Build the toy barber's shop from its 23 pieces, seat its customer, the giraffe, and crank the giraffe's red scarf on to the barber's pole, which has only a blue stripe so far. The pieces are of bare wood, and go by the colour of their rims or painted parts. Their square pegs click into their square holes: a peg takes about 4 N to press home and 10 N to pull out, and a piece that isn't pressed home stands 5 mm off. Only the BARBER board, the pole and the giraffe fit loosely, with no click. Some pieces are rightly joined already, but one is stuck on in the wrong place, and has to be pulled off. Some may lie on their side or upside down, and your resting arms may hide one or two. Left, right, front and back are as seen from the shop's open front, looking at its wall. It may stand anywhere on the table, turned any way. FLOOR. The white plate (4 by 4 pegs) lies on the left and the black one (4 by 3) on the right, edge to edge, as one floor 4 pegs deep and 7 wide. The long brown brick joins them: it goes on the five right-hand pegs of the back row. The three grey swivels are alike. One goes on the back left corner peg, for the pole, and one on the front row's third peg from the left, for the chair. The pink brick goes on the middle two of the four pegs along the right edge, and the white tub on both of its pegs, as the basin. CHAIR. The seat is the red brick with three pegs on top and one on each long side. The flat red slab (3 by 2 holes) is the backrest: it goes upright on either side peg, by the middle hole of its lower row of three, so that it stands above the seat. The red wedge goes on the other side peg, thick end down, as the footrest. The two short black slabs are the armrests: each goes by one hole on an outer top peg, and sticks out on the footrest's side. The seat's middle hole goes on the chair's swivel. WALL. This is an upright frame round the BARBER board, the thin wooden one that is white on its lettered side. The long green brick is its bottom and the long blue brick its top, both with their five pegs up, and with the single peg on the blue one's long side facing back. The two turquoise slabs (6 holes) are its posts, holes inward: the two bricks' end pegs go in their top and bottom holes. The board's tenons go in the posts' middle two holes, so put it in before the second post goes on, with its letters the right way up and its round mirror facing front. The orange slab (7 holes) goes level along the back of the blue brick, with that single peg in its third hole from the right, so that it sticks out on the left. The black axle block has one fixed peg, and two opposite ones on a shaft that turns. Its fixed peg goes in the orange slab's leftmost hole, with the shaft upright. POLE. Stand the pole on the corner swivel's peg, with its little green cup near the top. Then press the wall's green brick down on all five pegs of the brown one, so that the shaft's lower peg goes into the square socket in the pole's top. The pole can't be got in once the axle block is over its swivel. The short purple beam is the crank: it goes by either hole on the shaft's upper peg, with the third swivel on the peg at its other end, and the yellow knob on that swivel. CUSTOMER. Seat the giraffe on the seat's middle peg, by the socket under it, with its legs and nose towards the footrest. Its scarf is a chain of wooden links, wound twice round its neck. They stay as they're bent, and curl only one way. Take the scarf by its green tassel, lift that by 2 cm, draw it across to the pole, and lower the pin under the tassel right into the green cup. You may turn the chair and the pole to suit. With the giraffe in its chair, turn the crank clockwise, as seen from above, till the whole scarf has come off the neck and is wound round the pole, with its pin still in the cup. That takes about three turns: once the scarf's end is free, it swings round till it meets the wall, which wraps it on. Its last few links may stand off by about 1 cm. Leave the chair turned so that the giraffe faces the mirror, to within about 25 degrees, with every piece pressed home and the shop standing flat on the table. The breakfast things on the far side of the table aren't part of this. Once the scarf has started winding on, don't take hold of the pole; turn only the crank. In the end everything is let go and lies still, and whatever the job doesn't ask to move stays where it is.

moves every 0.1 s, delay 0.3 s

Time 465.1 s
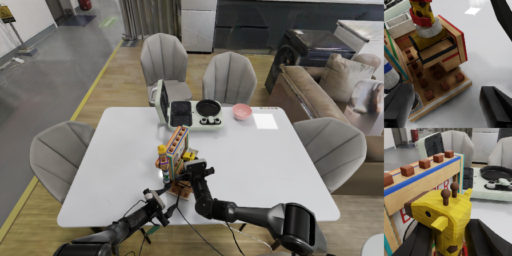C547 R505668360475521595597502525027 L486695331563540566562526426060

R500502500
hold
hold
R500503500
R500504501
R500504500
R499504500
R500503500
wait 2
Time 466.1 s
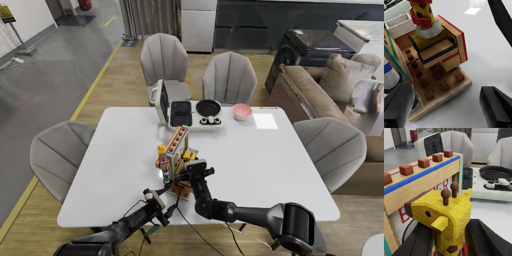C547 R505669361476521595597502524027 L486695331563540566562526426060

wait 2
R499499500499498500490
R499498499500496499490
R499498499500496500490
R500497499
R501497500
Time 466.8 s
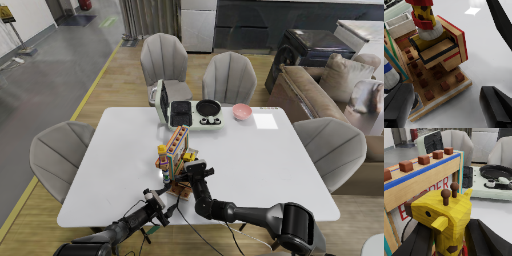C547 R505669360475522594597501525027 L486695331563540566562526426060

R501497500
R501497500
R501497500
R501497500
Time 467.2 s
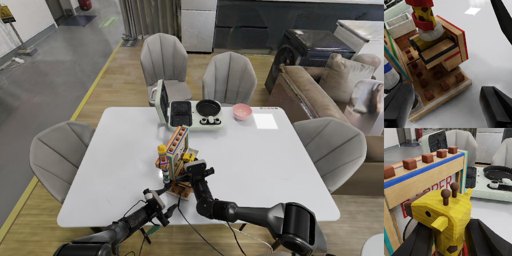C547 R504670360472522594596500528027 L486695331563540566562526426060

R501498500
hold
hold
hold
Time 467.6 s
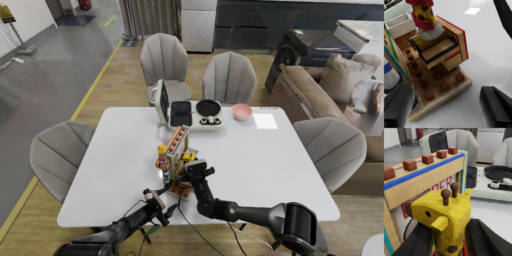C547 R504669360472522593596501529027 L486695331563540566562526426060

hold
R500499500500497500490
R500499500500495499490
R500499500500495499490
R499499500501497499490
hold
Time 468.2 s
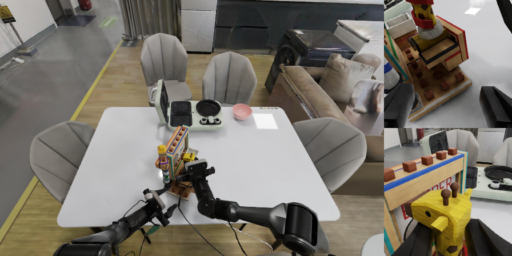C547 R505669360470522593595502530027 L486695331563540566562526426060

hold
hold
hold
R500502501500498500490
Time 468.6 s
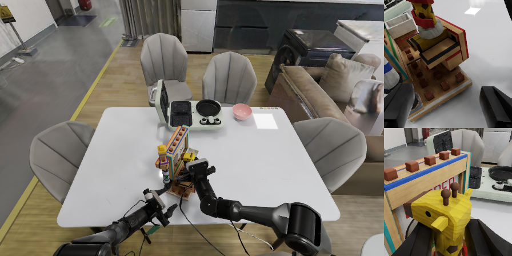C547 R505669360468522592594502533027 L486695331563540566562526426060

R500503501500496500490
R500504500500496500490
R500503500
R500503499
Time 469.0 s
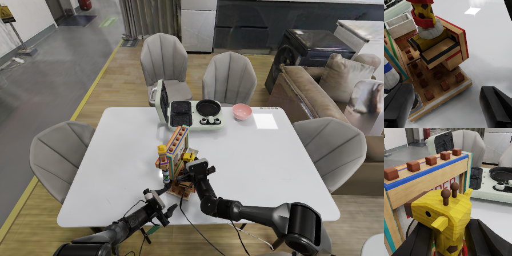C547 R505669360466522592594501534027 L486695331563540566562526426060

R500504499
R501506499
R501509499
R501511499
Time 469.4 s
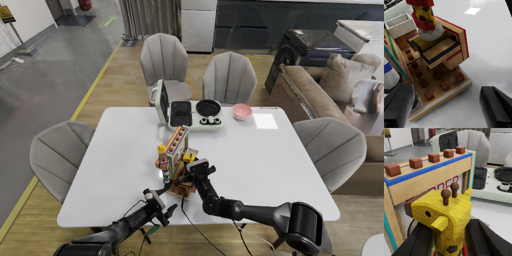C547 R504670360463521591593501537027 L486695331563540566562526426060

R501510500
R501509500
R501509500
R501508500
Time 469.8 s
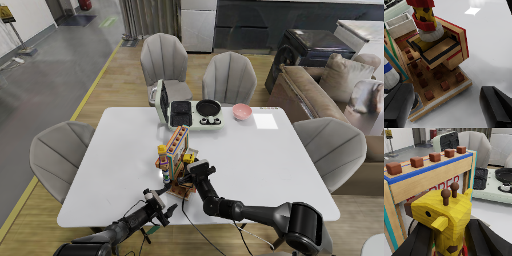C547 R504670360463520590593501538027 L486695331563540566562526426060

R501508500
R501508500
R501508500
R501506500
R501504500
R501502500
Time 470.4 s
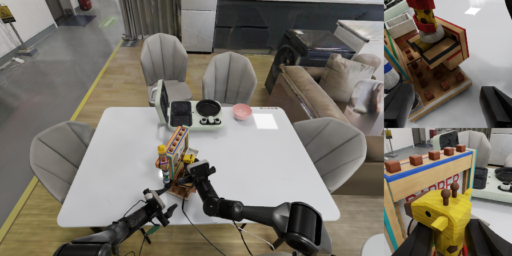C547 R505671360463521591593502537027 L486695331563540566562526426060

hold
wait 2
R500502500500500499514
R499503499500500499513
R499503499500499500508
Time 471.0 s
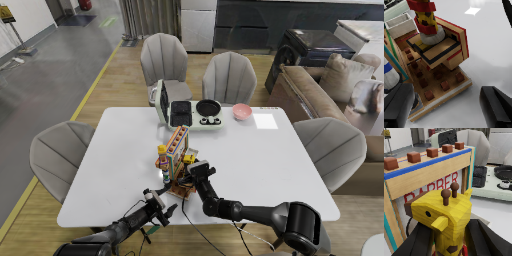C547 R505672360464521591593502537027 L486695331563540566562526426060

R498503499
R499502492
R501501485
R503499480
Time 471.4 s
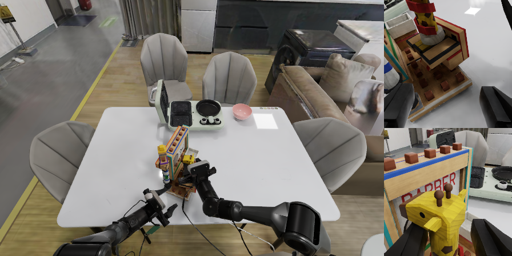C547 R505672360465520591593502536039 L486695331563540566562526426060

R504498480
R504499483
R503501485498499499500
R501502490
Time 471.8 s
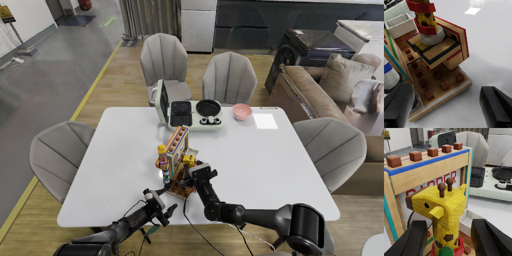C547 R506671356464520591593501536039 L486695331563540566562526426060

R501503491
R500504491
R500504490
R500504490
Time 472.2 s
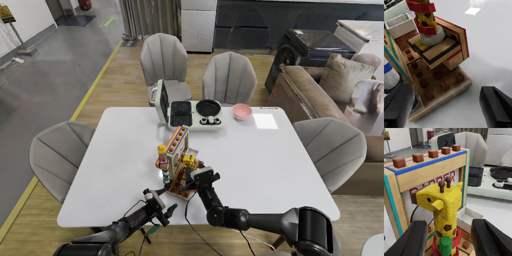C547 R508669353465520591593501536039 L486695331563540566562526426060

R500504490
R500504493
R498505495
R498506497
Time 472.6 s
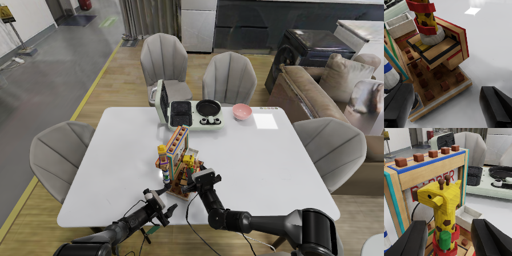C547 R509669350465520591593502536039 L486695331563540566562526426060

R497506497
R497506497
R497506497
R497505498
R497504498
R497503499
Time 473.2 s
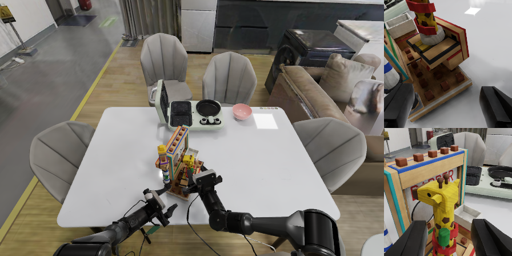C547 R510669349465520591593501536039 L486695331563540566562526426060

R498502499
R498501499
hold
hold
